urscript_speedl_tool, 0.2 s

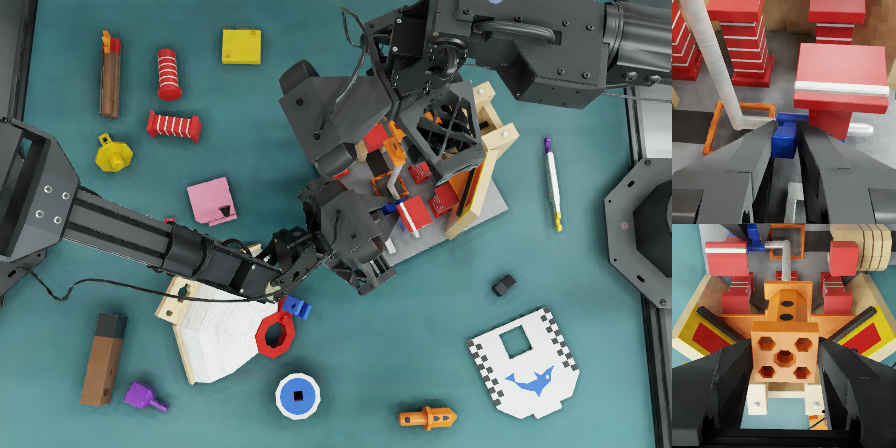R 91 558 216, 1 100 0, -43 1 90, 33. L 91 744 178, 75 43 50, 54 5 -84, 9. Camera 784, 3 98 21, 100 -3 0

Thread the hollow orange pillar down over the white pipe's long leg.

speedl(in_tool([0.000, 0.004, 0.026, 0.00, 0.00, 0.00]), a=5) # right
rq_move(255) # right
speedl(in_tool([0.005, 0.001, 0.000, 0.00, 0.00, 0.00]), a=5) # left
rq_move(255) # left
